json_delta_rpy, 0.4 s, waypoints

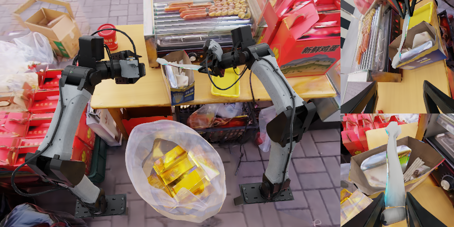R 464 -115 188, 28 79 -55, 94 -33 0, 30. L 416 130 273, 50 -71 -49, -72 -3 -69, 62. Camera -87 42 816, 48 -1 -88, -7 -100 -2

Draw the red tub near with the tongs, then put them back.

{"right": {"position": {"x": -5.1, "y": -0.5, "z": 9.4}, "rotation": {"roll": 0.4, "pitch": 0.0, "yaw": 0.3}, "grip": 0.00}, "left": {"rotation": {"roll": -0.1, "pitch": 0.0, "yaw": -0.1}, "grip": 0.62}}
